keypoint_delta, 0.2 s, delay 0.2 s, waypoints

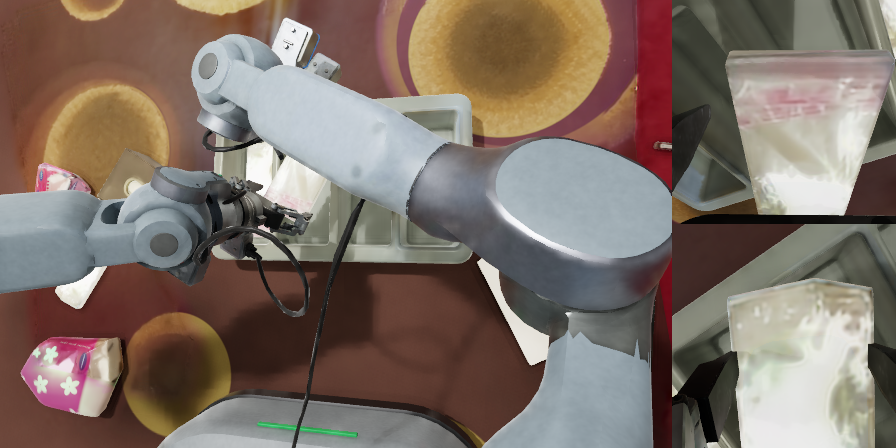R -176 711 241, 9 99 15, 86 0 -51, 72. L -248 703 109, 13 97 23, -87 0 50, 101. Camera 901, -22 97 9, 97 23 0

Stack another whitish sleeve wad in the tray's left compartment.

R500500500535500480465500521 L498506502535499481466500522
